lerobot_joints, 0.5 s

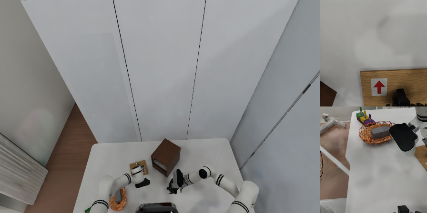R joints 37 77 -134 -89 99 51 -61, 295 -69 132, 1 62 -79, 100 -2 0, 0. L joints -64 -109 152 45 140 50 277, 489 151 22, 48 12 -87, -25 97 0, 12. Camera -48 -35 1271, 69 -1 -72, -4 -100 -3
{"right_j1.pos": 36.7, "right_j2.pos": 77.4, "right_j3.pos": -133.8, "right_j4.pos": -88.5, "right_j5.pos": 99.2, "right_j6.pos": 50.6, "right_j7.pos": -60.9, "right_grip.pos": 0, "left_j1.pos": -64.2, "left_j2.pos": -109.2, "left_j3.pos": 151.7, "left_j4.pos": 44.5, "left_j5.pos": 140.2, "left_j6.pos": 49.9, "left_j7.pos": 277.3, "left_grip.pos": 20}

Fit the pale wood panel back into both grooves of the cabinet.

{"right_j1.pos": 36.7, "right_j2.pos": 77.4, "right_j3.pos": -133.8, "right_j4.pos": -88.5, "right_j5.pos": 99.2, "right_j6.pos": 50.6, "right_j7.pos": -60.9, "right_grip.pos": 0, "left_j1.pos": -64.4, "left_j2.pos": -106.7, "left_j3.pos": 151.4, "left_j4.pos": 49.0, "left_j5.pos": 139.9, "left_j6.pos": 52.3, "left_j7.pos": 276.5, "left_grip.pos": 0}
